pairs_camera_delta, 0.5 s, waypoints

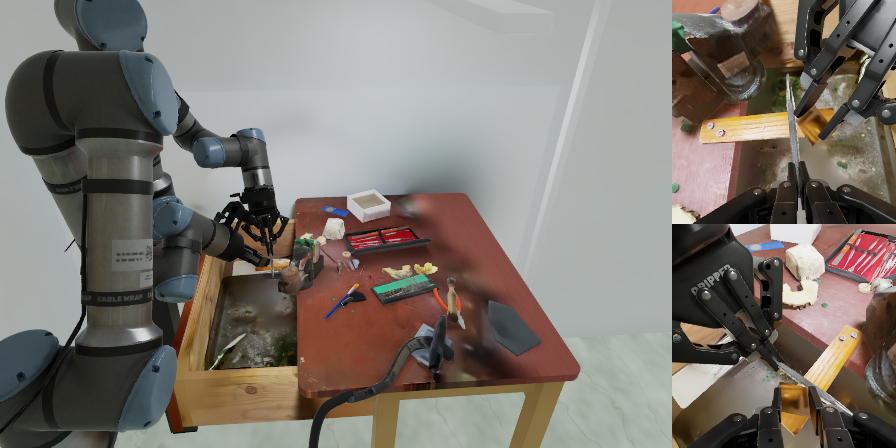R -190 91 1212, 47 32 82, 75 35 -56, 27. L -175 72 1264, 17 99 2, -98 17 -4, 6. Camera 742, 1 -85 -53

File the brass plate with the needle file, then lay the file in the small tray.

R: position x=+0 y=+3 z=+0 rotation rx=-0.3 ry=+0.0 rz=+0.0 grip=-27 | L: position x=+5 y=+1 z=+0 rotation rx=-0.2 ry=+0.0 rz=+0.2 grip=-5
